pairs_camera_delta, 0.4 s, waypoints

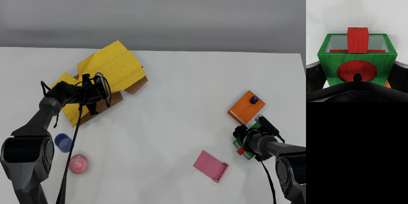R 364 153 1071, 26 15 95, -64 -72 29, 83. L -188 -27 1051, 39 -3 92, -23 -97 6, 3. Camera 1065, 1 -41 -91

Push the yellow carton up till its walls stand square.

R: position x=+3 y=+6 z=+0 rotation rx=-0.9 ry=+0.8 rz=-0.1 grip=-41 | L: grip=-3
